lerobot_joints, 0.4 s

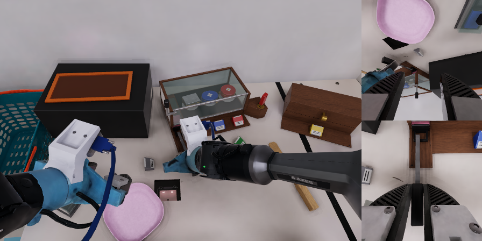R joints 49 99 -55 -40 29 70, 309 -31 185, 51 14 -85, 23 -97 -2, 18. L joints -47 53 -43 16 52 -27, 209 150 317, 54 -25 -81, 43 91 0, 57. Camera -15 15 752, 63 -4 -77, -6 -100 0
{"right_j1.pos": 49.2, "right_j2.pos": 99.5, "right_j3.pos": -54.7, "right_j4.pos": -39.9, "right_j5.pos": 29.2, "right_j6.pos": 69.6, "right_grip.pos": 19, "left_j1.pos": -46.5, "left_j2.pos": 52.8, "left_j3.pos": -43.1, "left_j4.pos": 15.6, "left_j5.pos": 52.0, "left_j6.pos": -26.6, "left_grip.pos": 60}

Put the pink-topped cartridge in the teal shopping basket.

{"right_j1.pos": 54.7, "right_j2.pos": 92.7, "right_j3.pos": -49.4, "right_j4.pos": -34.2, "right_j5.pos": 35.6, "right_j6.pos": 69.0, "right_grip.pos": 0, "left_j1.pos": -46.5, "left_j2.pos": 52.8, "left_j3.pos": -43.1, "left_j4.pos": 15.6, "left_j5.pos": 52.0, "left_j6.pos": -26.6, "left_grip.pos": 59}
